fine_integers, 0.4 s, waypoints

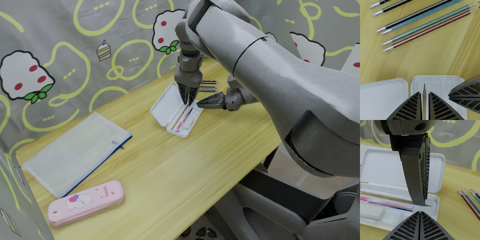R 527 -30 24, 70 54 -46, 62 -79 1, 0. L 568 1 27, 3 -3 -100, -90 -43 -1, 11. Camera 8 511 722, 53 -44 -73, -63 -77 1
52705,-3013,2409,-22984,-8003,-14005,0,56753,139,2731,26479,-16654,666,1108

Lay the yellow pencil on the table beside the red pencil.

52556,-3047,2113,-22988,-8007,-13928,0,56734,73,1713,26486,-16636,661,1194
